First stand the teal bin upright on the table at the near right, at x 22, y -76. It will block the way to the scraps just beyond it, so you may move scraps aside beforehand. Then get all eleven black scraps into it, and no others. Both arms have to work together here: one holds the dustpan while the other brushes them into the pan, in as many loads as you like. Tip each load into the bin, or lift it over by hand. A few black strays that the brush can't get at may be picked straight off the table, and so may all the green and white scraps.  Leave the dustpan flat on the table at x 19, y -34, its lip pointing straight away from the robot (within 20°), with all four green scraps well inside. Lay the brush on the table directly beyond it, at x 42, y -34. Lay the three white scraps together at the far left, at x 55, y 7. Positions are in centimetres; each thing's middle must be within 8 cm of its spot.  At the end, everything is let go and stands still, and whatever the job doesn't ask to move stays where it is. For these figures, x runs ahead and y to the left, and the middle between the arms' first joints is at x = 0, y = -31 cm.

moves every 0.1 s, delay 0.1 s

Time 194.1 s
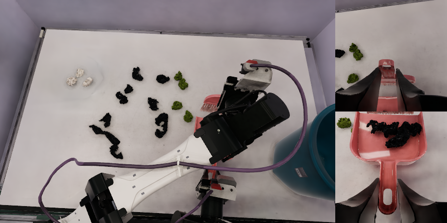C570 R535674266518525595598500482026 L545639317517537591598501481021

L500494499
L500498500
hold
hold
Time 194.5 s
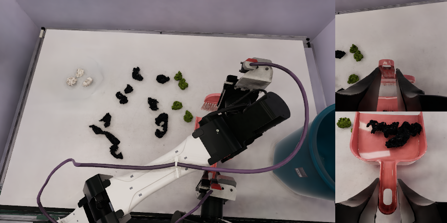C570 R535674266518525595598500482026 L545637317518537591598500481021

hold
L488497504499498500490
L475493509499496500490
R502486502500497501490 L468494512499495500490
R506471505501495501490 L465494514499494499490
R509459507502493502490 L469496514500495498490
R510455508503493501490 L474502512499496498490
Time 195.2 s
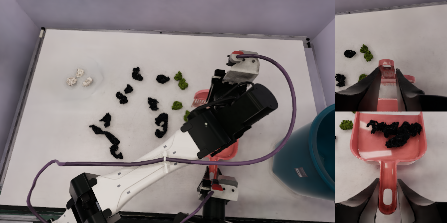C570 R536667266514523596599502486026 L534635321512537592599501487021

R511459509502492498490 L477506510499496499490
R510464509501491495490 L478507510499496499490
R510465508500491495490 L475506511499496499490
R510463506500490496490 L472505512499495498490
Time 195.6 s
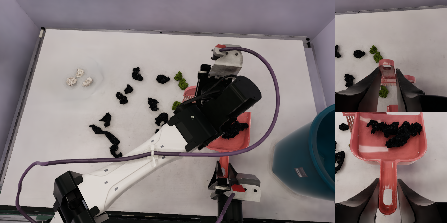C570 R541652268510519598599502490026 L527637324508538592600502491021

R506468505500490496490 L475503512499496498490
R507463503499491497490 L472502513500495497490
R508460501499491497490 L470504513499495498490
R505470500499493498490 L478506509499497498490
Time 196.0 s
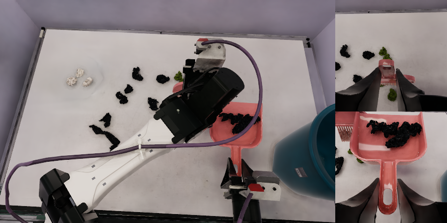C570 R546642269506518598600498495026 L517637328503539592600501496021

R508471498498493498490 L475505512499496498490
R511473496497493497490 L473506512499496498490
R516466495497494497490 L467507514499495499490
R517462495498494498490 L462507516498494499490
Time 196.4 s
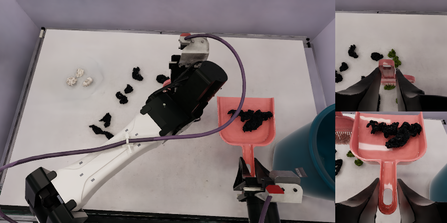C570 R551633268504519598600495497026 L508638332498540592600501501021

R518462494498494498490 L461506517499494499490
R518464494498493498490 L463506515499495499490
R517464493498493497490 L464508514498495499490
R516466493497493497490 L465507514498495499490
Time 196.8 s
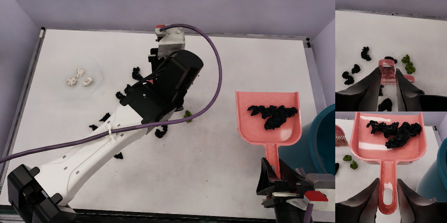C570 R560620266504519598600494497026 L495638337491540591600500509021

R517468492497495498490 L464507515498495499490
R520471491497497500490 L463508515498495500490
R523479490496502502490 L475507510498497500490
R526485488496506503490 L488506505
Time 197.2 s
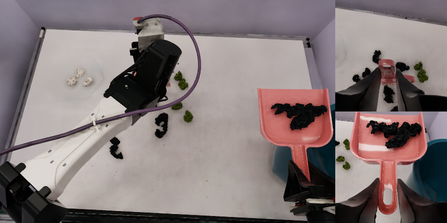C570 R569611263508521597599491494026 L483639343485541590599499517021

R529489487495510505490 L500506501
R531491487496513507490 L503506500
R534492487496516509490 L503506499
R532492488497516510490 L503506499
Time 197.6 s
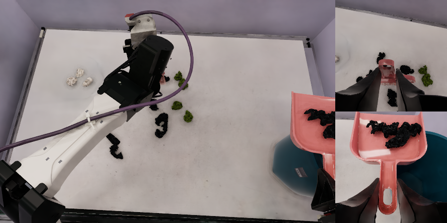C570 R582608258525525593597490477026 L482639343485542590598499517021

R530491489497515511490 L502505499
R527490490498513511490 L502504499
R521488494498509510490 L502502500
R513487501498503508490 L501502500
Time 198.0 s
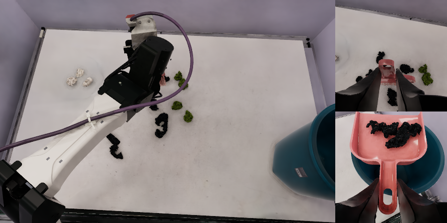C570 R599608248554533578583496445026 L482640343486542589599499516021

R503485509496495508490
R498484513495492509490
R493482514493489510490
R490482512491489510490
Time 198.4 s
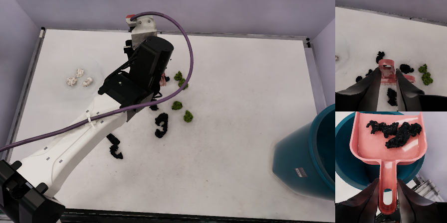C570 R604605246556545569578497438026 L482640343486542589599499516021

R488484509490491511490
R489488505489493511490
R490499503488495511490
R491507503488496512490
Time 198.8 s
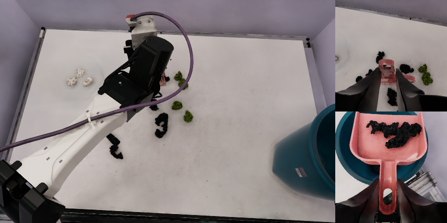C570 R602601247548560564581497442026 L482640343486542589599499516021

R493518506488496511490
R497520508491497510490
R498517510494498508490
R499515512496498507490
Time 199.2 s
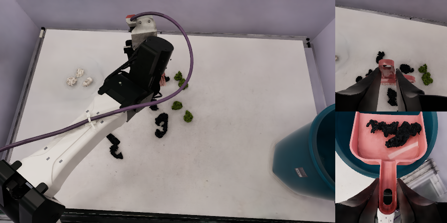C570 R602608248540574555583497444026 L482640343486542589599499516021

R500514514497498506490
R501512514498498505490
R500511513499498505490
R501509513500499504490
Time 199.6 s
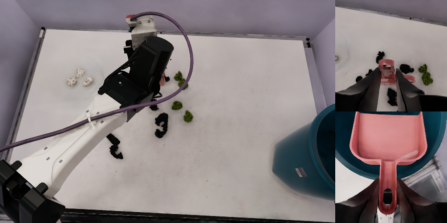C570 R602612249536579550583497444026 L482640343486542589599499516021

R501509513500499504490
R501509513500499504490
R501508513500499504490
R500506513502499504490
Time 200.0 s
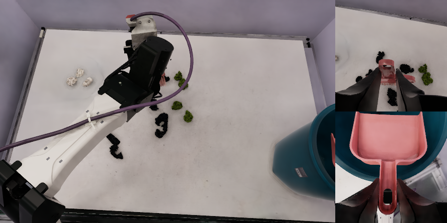C570 R603615249534582546583497444026 L482640343486542589599499516021

R499503512503499503490
R499501511504499503490
R499500511504499502490
R499500511504499502490
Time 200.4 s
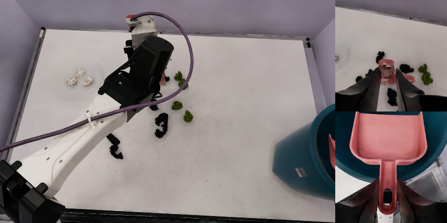C570 R603615250534583545583497444026 L482640343486542589599499516021

R499500511504499502490
R499499511504499502490
R499499510504499502490
R499498509504499502490
R499498506503499501490
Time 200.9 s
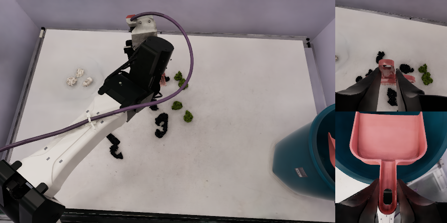C570 R603616251533582547583499445026 L482640343486542589599499516021

R499499503
hold
hold
hold
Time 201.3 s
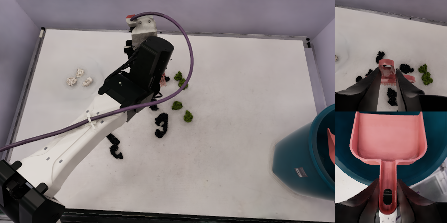C570 R603615253532581549584500445026 L482640343486542589599499516021

hold
R497484493506500496490
R493468487513500492490
R493457486520500488490
R493450486525500485490
R496460492526500484490
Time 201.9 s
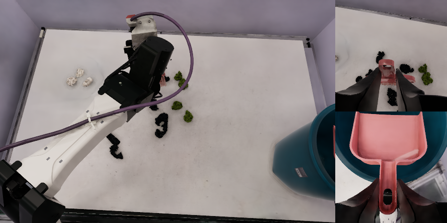C570 R601608250537572559584501446026 L482640343486542589599499516021

R502471500525500484490
R503485507523499485490
R503494510522497486490
R495494514519492487490
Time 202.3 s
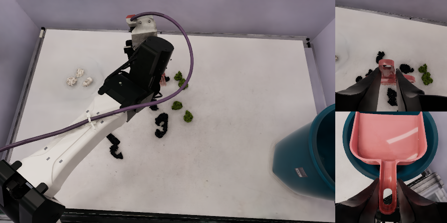C570 R598605247545552572584501446026 L482640343486542589599499516021

R487492515518488487490
R475489515514482488490
R469491514510480490490
R469493510507482493490
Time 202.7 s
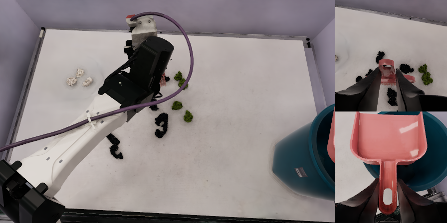C570 R588607252528539588595499470026 L482640343486542589599499516021

R474496508506486494490
R478500507505490495490
R479500507506491495490
R479501507506493496490
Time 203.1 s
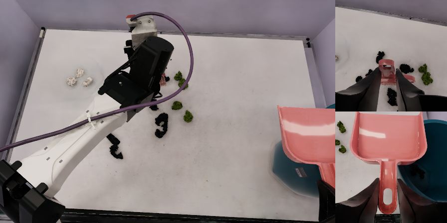C570 R573609255502538592600494501026 L482640343486542589599499516021

R478503508505494497490
R478508507504497498490
R478512507503500499490
R477518505502504500490
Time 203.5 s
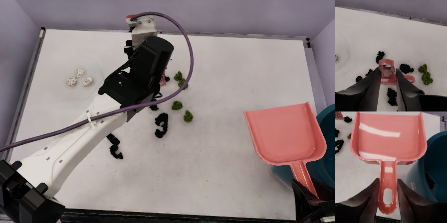C570 R563613256488537592598491517026 L482640343486542589599499516021

R477522504501507501490
R479524504501509501490
R482525504502511501490
R482525503502511501490
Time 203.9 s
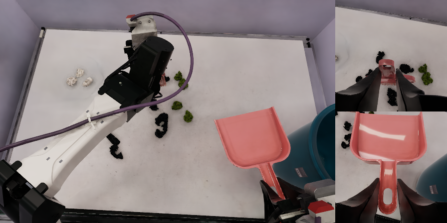C570 R551622255484541590598492521026 L482640343486542589599499516021

R480523502503510502490
R479523503503509502490
R478523503503508502490
R477522503503508503490
